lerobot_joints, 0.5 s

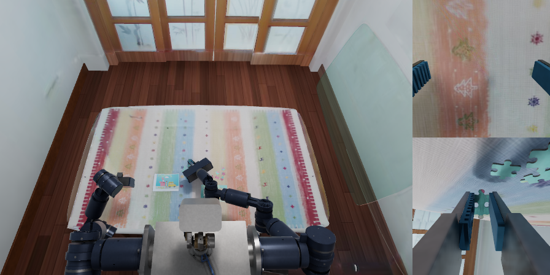R joints 140 -111 0 41 -1 -40 65, 564 67 29, 72 38 -58, -54 84 -11, 13. L joints -106 -77 117 -135 -17 128 -36, 383 415 107, 26 -2 -97, -3 -100 2, 92. Camera -124 -4 1357, 55 -2 -84, -1 -100 1
{"right_j1.pos": 140.4, "right_j2.pos": -110.7, "right_j3.pos": 0.0, "right_j4.pos": 41.4, "right_j5.pos": -0.6, "right_j6.pos": -39.5, "right_j7.pos": 65.3, "right_grip.pos": 15, "left_j1.pos": -106.2, "left_j2.pos": -77.1, "left_j3.pos": 116.8, "left_j4.pos": -134.8, "left_j5.pos": -17.0, "left_j6.pos": 128.1, "left_j7.pos": -36.2, "left_grip.pos": 100}

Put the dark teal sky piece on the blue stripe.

{"right_j1.pos": 140.1, "right_j2.pos": -110.7, "right_j3.pos": -0.4, "right_j4.pos": 40.5, "right_j5.pos": -1.1, "right_j6.pos": -38.8, "right_j7.pos": 66.1, "right_grip.pos": 31, "left_j1.pos": -106.2, "left_j2.pos": -77.1, "left_j3.pos": 116.8, "left_j4.pos": -134.8, "left_j5.pos": -17.0, "left_j6.pos": 128.1, "left_j7.pos": -36.2, "left_grip.pos": 100}
